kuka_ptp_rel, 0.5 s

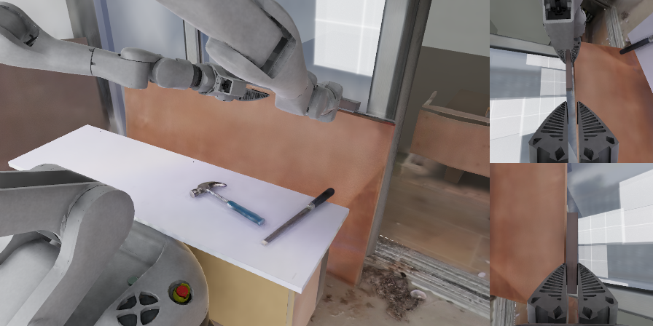R joints -20 -50 -60 -66 -17 -8 -11, 741 -361 284, 92 6 -38, 38 -5 92, 25. L joints 25 1 64 -67 55 33 -4, 659 -173 317, 86 -38 -35, -34 7 -94, 24. Camera -325 -687 747, 73 43 -52, 51 -86 0

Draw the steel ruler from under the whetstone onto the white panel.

R: PTP_REL {A1 -1.40, A2 -1.75, A3 0.11, A4 -0.43, A5 0.11, A6 4.01, A7 -1.94}
R: GRIP(21.9)
L: PTP_REL {A1 0.00, A2 -0.31, A3 -0.04, A4 0.73, A5 -0.10, A6 -0.25, A7 0.43}
L: GRIP(23.2)
